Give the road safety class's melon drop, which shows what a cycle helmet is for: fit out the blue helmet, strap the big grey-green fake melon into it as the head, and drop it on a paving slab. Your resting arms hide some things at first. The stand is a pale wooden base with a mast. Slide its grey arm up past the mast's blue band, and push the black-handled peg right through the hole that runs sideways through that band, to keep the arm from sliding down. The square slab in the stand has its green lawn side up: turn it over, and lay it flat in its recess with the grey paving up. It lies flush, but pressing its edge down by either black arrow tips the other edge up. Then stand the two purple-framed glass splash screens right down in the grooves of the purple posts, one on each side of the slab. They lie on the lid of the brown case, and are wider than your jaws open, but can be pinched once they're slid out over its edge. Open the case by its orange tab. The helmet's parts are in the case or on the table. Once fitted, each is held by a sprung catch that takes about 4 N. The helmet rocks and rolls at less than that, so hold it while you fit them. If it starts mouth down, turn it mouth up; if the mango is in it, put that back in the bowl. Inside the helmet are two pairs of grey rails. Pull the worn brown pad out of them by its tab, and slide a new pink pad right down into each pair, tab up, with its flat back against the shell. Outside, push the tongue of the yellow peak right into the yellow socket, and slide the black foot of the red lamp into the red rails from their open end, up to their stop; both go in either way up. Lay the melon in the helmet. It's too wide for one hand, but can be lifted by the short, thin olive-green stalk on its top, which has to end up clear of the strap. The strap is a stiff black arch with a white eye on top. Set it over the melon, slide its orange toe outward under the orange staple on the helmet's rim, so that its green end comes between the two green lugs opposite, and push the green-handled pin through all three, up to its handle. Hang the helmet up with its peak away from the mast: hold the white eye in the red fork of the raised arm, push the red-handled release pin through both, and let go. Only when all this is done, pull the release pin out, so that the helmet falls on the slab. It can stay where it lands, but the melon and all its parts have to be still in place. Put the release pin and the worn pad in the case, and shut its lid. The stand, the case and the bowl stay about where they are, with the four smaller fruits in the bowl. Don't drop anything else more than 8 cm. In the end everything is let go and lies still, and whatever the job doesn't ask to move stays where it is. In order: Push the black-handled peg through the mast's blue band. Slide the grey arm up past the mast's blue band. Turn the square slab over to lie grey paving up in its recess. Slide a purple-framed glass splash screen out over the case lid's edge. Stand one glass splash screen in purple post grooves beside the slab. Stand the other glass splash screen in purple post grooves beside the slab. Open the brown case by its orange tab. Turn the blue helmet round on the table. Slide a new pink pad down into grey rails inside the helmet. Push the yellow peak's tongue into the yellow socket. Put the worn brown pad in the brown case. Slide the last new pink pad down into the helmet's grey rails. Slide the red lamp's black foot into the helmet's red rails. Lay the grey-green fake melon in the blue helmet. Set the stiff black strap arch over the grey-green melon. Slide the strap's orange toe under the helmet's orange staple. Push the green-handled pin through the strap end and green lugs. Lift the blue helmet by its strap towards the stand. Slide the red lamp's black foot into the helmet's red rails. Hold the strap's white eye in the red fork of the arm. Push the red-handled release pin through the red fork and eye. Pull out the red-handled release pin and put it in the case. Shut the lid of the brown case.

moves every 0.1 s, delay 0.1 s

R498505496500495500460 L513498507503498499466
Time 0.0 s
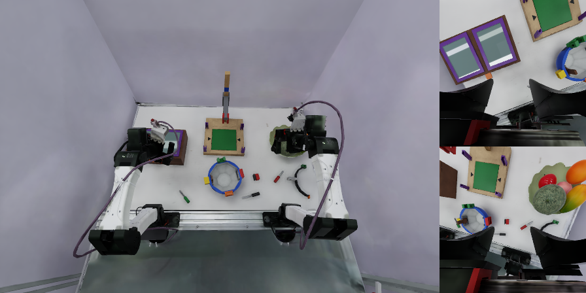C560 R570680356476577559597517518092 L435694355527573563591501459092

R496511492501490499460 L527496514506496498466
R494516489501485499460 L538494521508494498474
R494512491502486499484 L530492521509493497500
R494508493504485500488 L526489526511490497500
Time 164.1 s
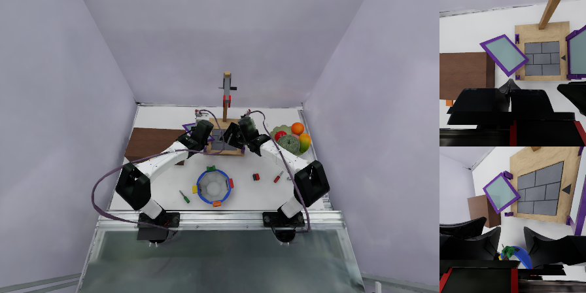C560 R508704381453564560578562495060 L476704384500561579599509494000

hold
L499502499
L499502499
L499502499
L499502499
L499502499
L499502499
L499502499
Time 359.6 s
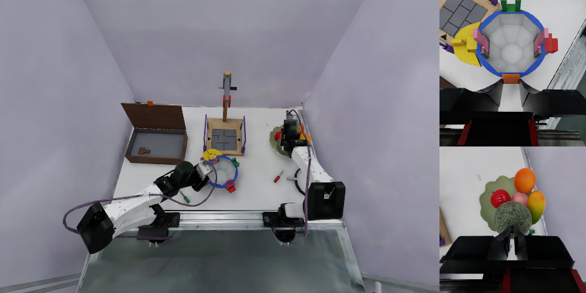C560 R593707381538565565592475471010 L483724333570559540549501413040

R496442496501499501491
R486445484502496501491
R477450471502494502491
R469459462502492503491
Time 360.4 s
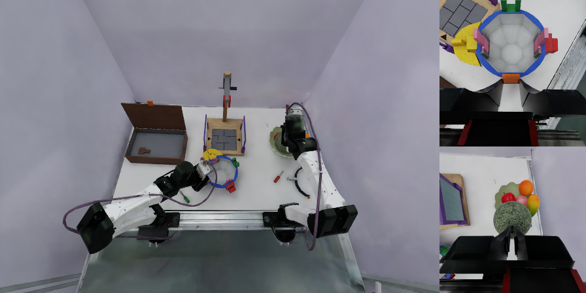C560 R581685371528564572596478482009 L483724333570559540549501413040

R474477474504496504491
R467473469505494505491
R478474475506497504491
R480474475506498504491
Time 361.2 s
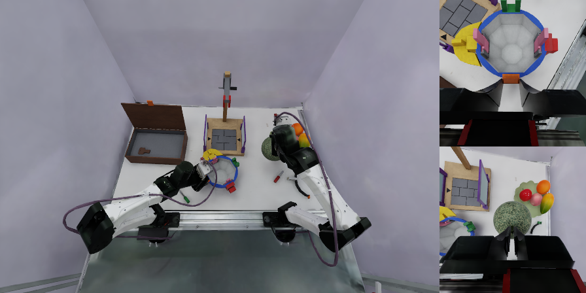C560 R562678357510562578599484500009 L483724333570559540549501413040

R468481472507496506491
R481484481506500505491
R481486483506500505491
R479486483507499505491
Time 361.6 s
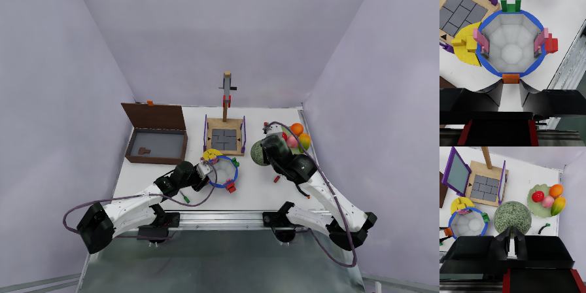C560 R550676349499560580599488511009 L483724333570559540549501413040

R471486479508496506491
R479488484506498506491
R480491487506499506491
R477494488507499506491
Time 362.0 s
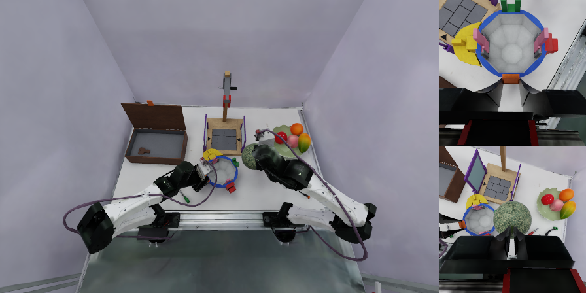C560 R540675343489557582598491520009 L483724333570559540549501413040

R468496485508496506491
R461501486507493506491
R460504491507494507491
R460504494508494508491
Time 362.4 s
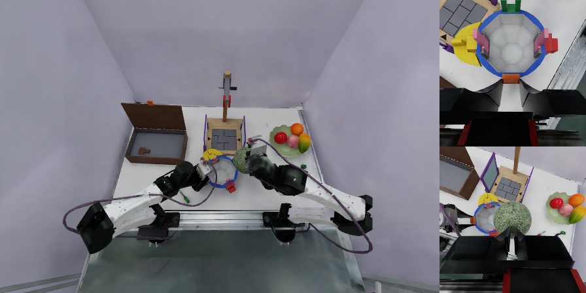C560 R530677338479553582595493530009 L483724333570559540549501413040

R457505495508494509491
R459504497508494509491
R462502500508495508491
R468500501508495507491
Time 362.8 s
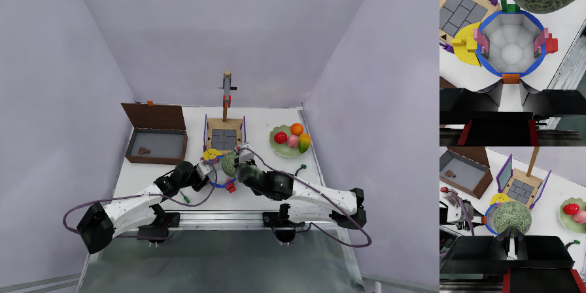C560 R517682335469549581592496538009 L483724333570559540549501413040

R478495502507497506491
R483496501506498506491
R487497501505498505491
R488501500505498504491
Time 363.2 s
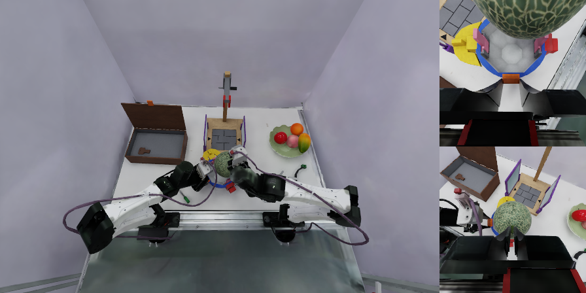C560 R511684335463545581591498542009 L483724333570559540549501413040

R489501499504498503491
R489500499504498503491
R489499498503498503491
R490500498503498503491
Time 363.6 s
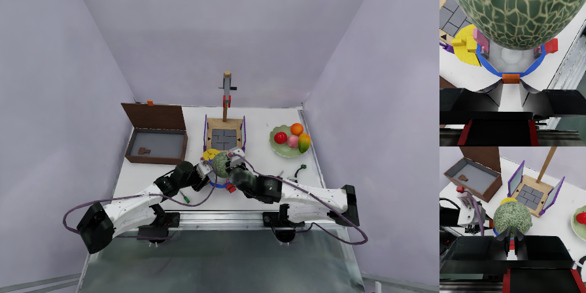C560 R508686335460542581590498544009 L483724333570559540549501413040

R490501498503498502491
R492499498502499502491
R494497498
R496495498
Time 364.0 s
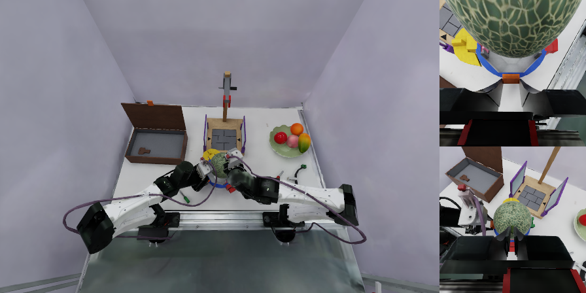C560 R506688335459542581589498545009 L483724333570559540549501413040

R497494498
R497494498
R497494498
R498495498
R499495500
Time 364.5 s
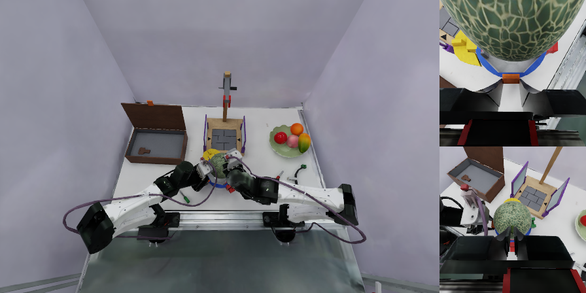C560 R505688334458541581589499546009 L483724333570559540549501413040

R501496501
R501496502
R501497501
R501497501
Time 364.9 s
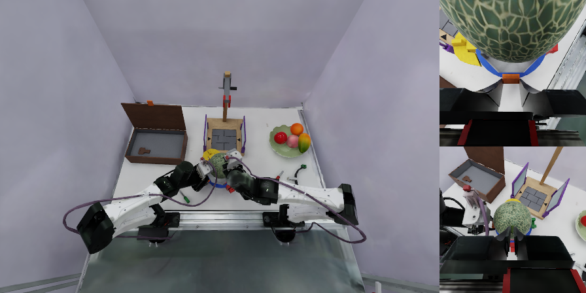C560 R505687335458541581589499546009 L483724333570559540549501413040

R500497501
R500498500
R500498500
R500498500
R500498500
R500498500
R500498500
R500498500
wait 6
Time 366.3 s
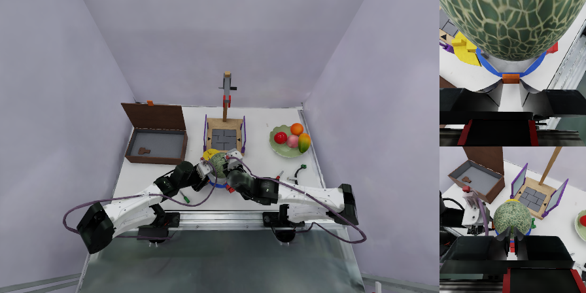C560 R505687335459540582589499546009 L483724333570559540549501413040

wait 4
R501508503500498501491
R502515506500496502491
R502524506499496502491
R503535505499496500491
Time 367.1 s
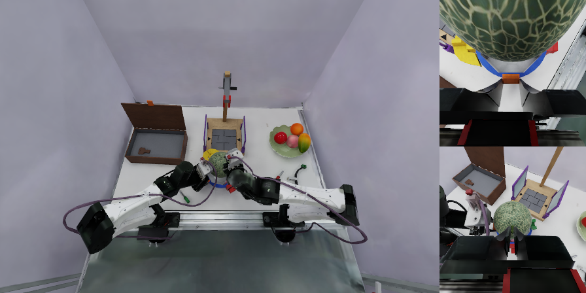C560 R506686335457538582589501546009 L483724333570559540549501413040

R499540502498496499491
R498542500499496499491
R498540500499497499491
R498538500
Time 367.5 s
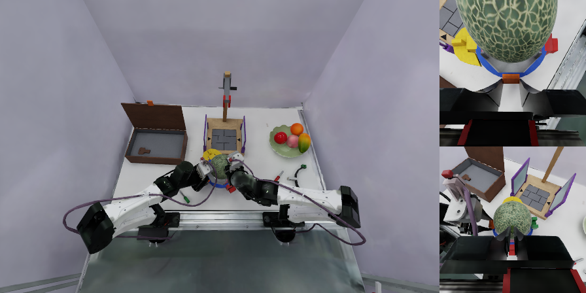C560 R507697336455539581588502548009 L483724333570559540549501413040

R497531501
R498529501
R499528501
R500528500
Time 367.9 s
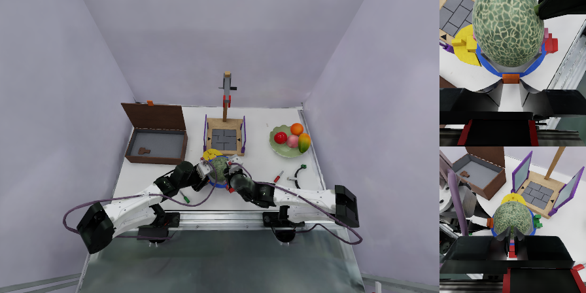C560 R506702336454538580587503548009 L483724333570559540549501413040

R501528500
R502524500499499498491
R502523500
R503523500499499498491
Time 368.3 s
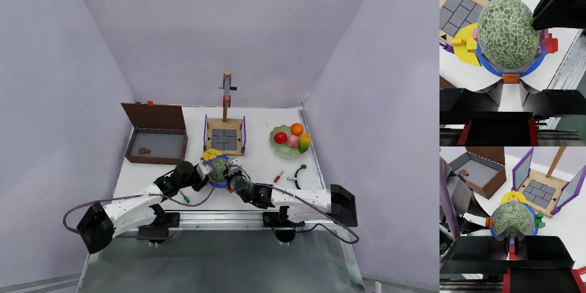C560 R505705336454537581587503548009 L483724333570559540549501413040

R503522500498499497491
R503523500498499496491
R503523499498498496491
R504523499498498496491
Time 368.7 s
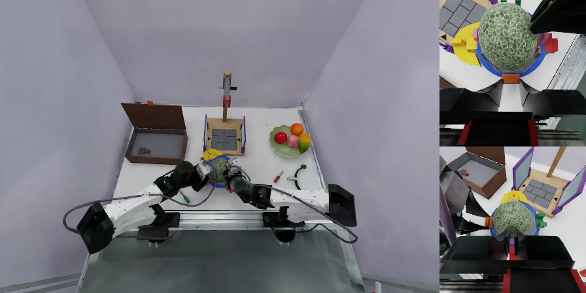C560 R505707336454536581587504549009 L483724333570559540549501413040

R505522499498499496491
R505519499498499496491
R504517500498499496491
R504517499498499496491
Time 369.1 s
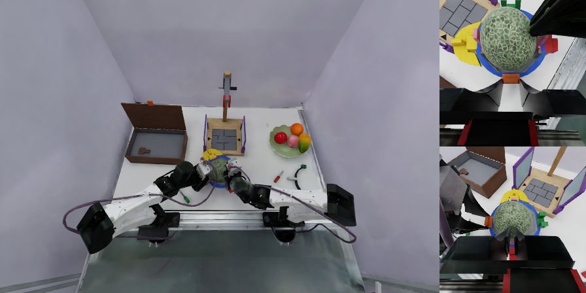C560 R505708336453537580587504549009 L483724333570559540549501413040

R505517499498499496491
R504516499499499496491
R503511499
R501504500
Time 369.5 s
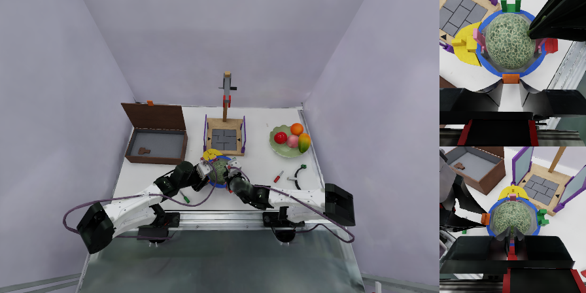C560 R506712336454539580587502549009 L483724333570559540549501413040

hold
hold
hold
hold
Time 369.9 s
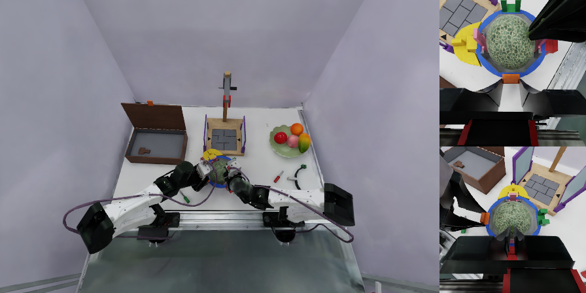C560 R506712336454539580587502550009 L483724333570559540549501413040

R501500500500500500531
R501500500500500500531
R501500500500500500528
hold
R501490500
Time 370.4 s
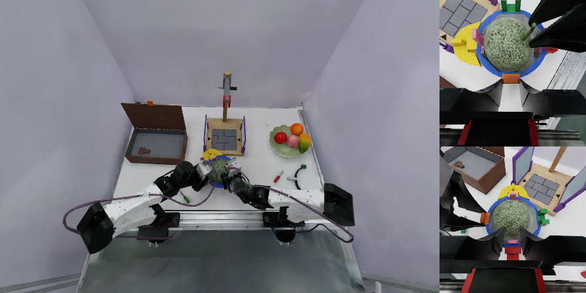C560 R506712336454539580587502550040 L483724333570559540549501413040

R501480500
R501470500
R499462500
R502454500499499499500
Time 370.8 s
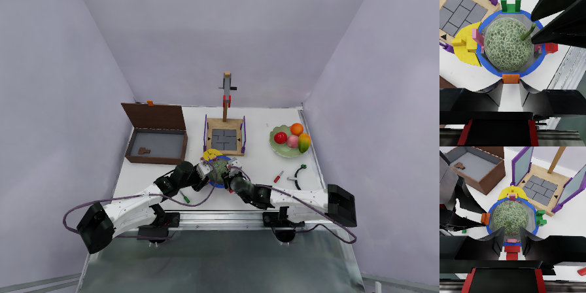C560 R506708336454539580587502550040 L483724333570559540549501413040

R508452500497498496500
R521468500494495489500
R533485499491492484500
R543509497488489479500
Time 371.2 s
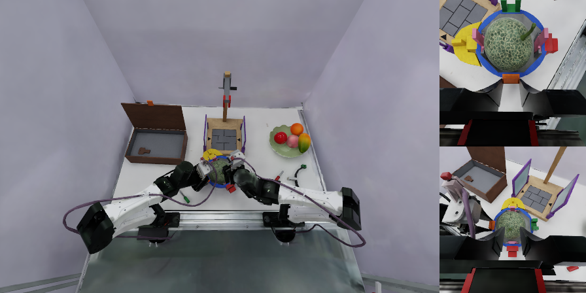C560 R509693338453540579586503550040 L483724333570559540549501413040

R547522494486487476500
R533518491489488481500
R530517490489486482500
R531515490488485483500
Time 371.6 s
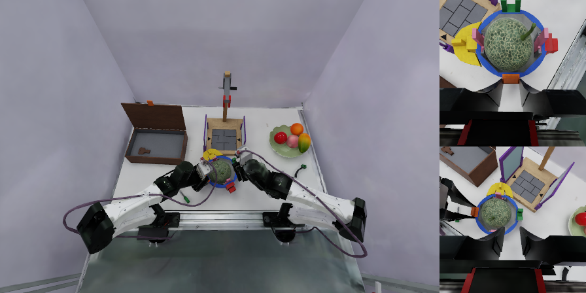C560 R522699339457555571583493555040 L483724333570559540549501413040

R527511493490487486500
R531510494490487486500
R530511492489485485500
R525508492490486488500
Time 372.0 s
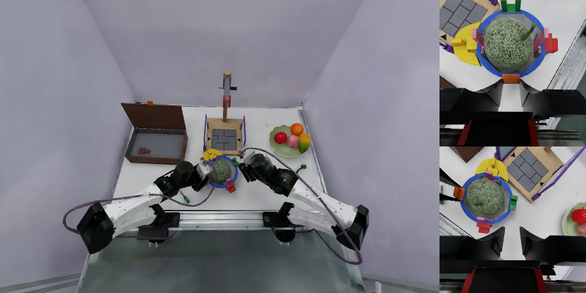C560 R533705339461569560576487564040 L483724333570559540549501413040

R530509493490486486500
R531511492489485485500
R526509493490487487500
R529511494489486486500
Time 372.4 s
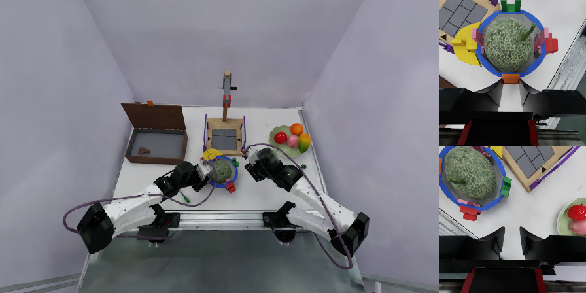C560 R543708339466578552570484570040 L483724333570559540549501413040

R531512493488484485500
R527509494490486488500
R530510494489486487500
R531511493488485486500
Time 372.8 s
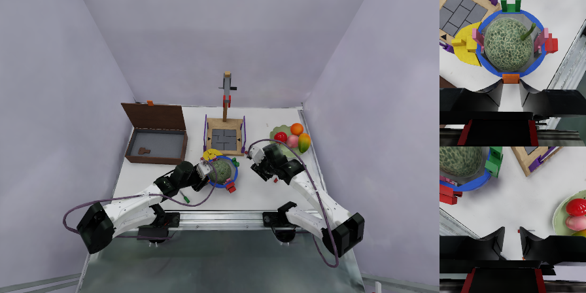C560 R553713339474587542561482577040 L483724333570559540549501413040

R526508494489487488500
R530510494488487487500
R532510494488485486500
R528507495490488489500
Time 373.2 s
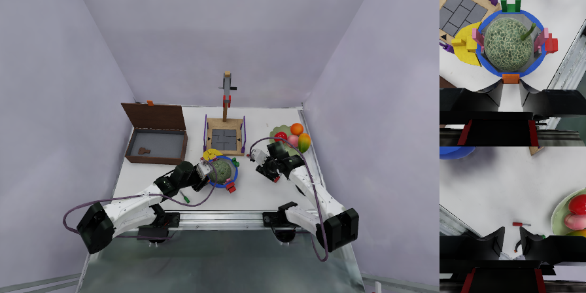C560 R563718339482593531552482584040 L483724333570559540549501413040

R531509495488487487500
R534509495488486486500
R530508495489488487500
R535509495488488485500
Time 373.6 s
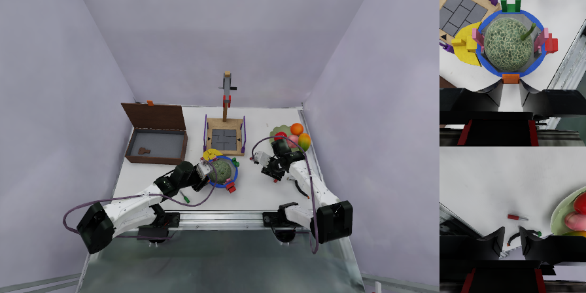C560 R574723339493598519541485590040 L483724333570559540549501413040

R537509496488487484500
R533508495489489486500
R534509494488489486500
R532509494488489486500
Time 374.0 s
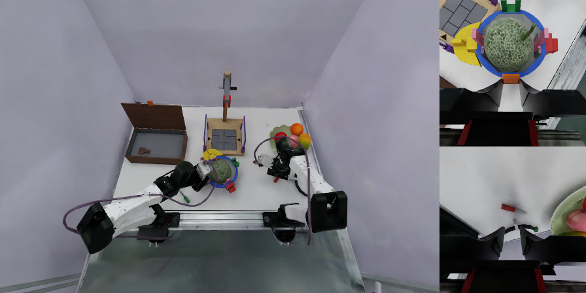C560 R583726340502599513532487594040 L483724333570559540549501413040

R532510494488490486500
R524508493490492489500
R520506493491493491500
R518506492492494492500
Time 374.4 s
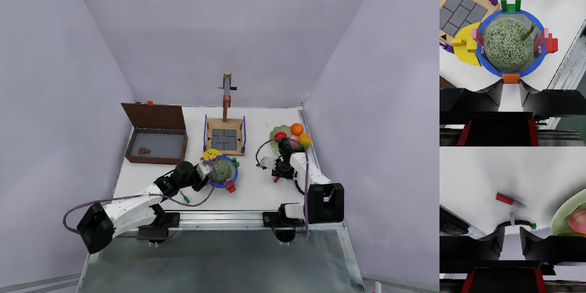C560 R591728340513599506522491597040 L483724333570559540549501413040

R518507492491495492500
R516507491491496493500
R514506491491496494500
R512505491492497495500
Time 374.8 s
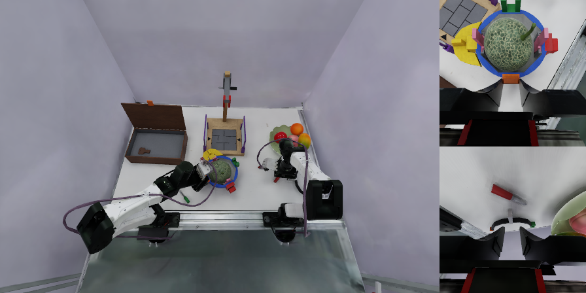C560 R596730341519598504518493598040 L483724333570559540549501413040

R512505490492497495500
R511505490492497495500
R510504490492497495500
R507503490492498496500
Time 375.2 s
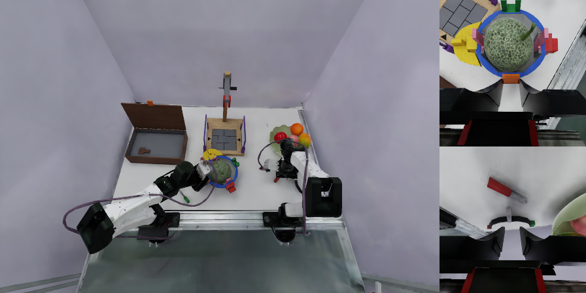C560 R599731341522597502516494599040 L483724333570559540549501413040

R504502489493499497500
R503502489493499498500
R502501489494500499500
R501501489494500499500
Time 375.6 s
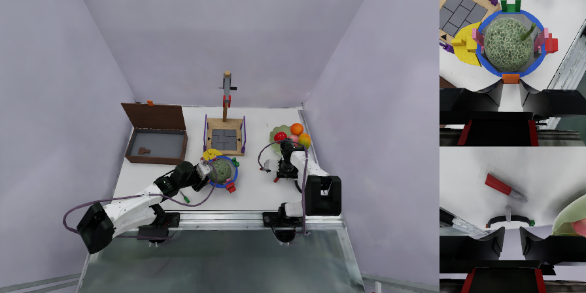C560 R599732341524597502515495599040 L483724333570559540549501413040

R501501489494500499500
R501501490495500499500
R500501492496500500500
R500500495
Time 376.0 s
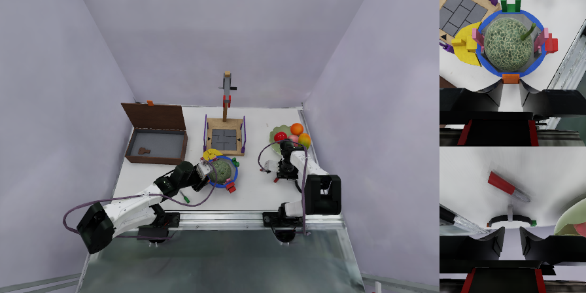C560 R600732340525597499514498599040 L483724333570559540549501413040

R499500497
hold
hold
hold
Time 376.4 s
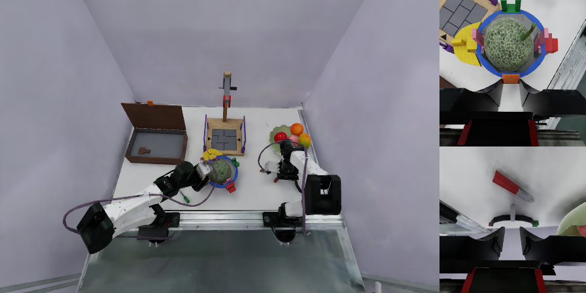C560 R600732339525597497514500599040 L483724333570559540549501413040

hold
R502510501
R504518500501501500500
R506523501
R505517505
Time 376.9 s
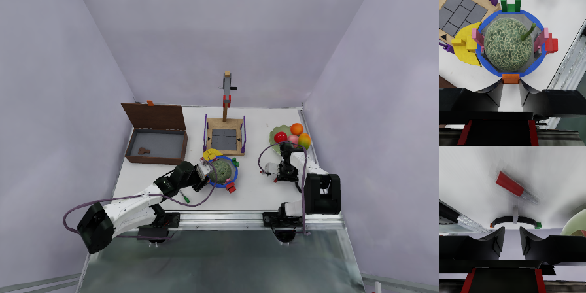C560 R600735336524597494515503599040 L483724333570559540549501413040

R504513510504500500500
R503511511505500499500
R503512509504500499500
R503511507503500499500
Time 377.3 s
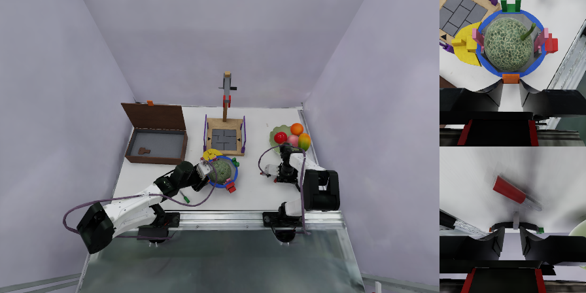C560 R601739336524597494516502599040 L483724333570559540549501413040

R504509508504500499500
R504509508504500499500
R504509507504500499500
R503508507503500499500
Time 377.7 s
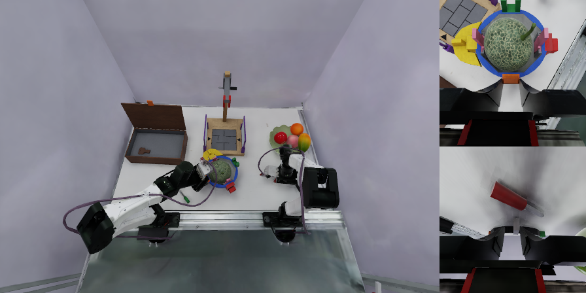C560 R602743336524597494516502599040 L483724333570559540549501413040

R503505507
R503502507503500499500
R502500507503500499500
R502500506
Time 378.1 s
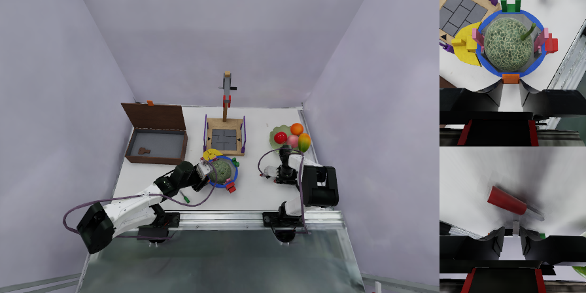C560 R602744337524597494516502599040 L483724333570559540549501413040

R502500505
R502500505
R502500504
R501500503
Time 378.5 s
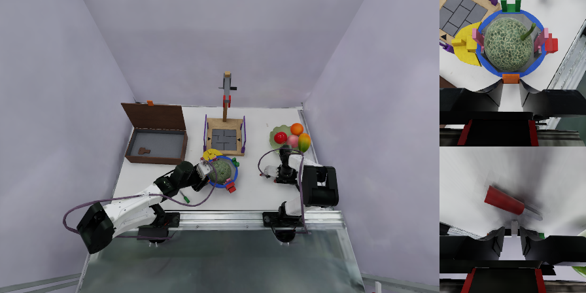C560 R602744337525597495516501599040 L483724333570559540549501413040

hold
hold
hold
hold
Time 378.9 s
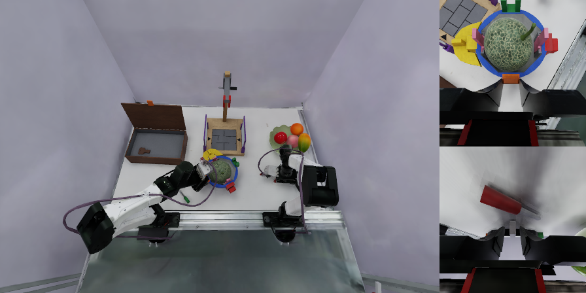C560 R602744338525597497516499599040 L483724333570559540549501413040

R500500499500500501460
R500500499500500501460
R500500500500500501473
R499500500500500501489
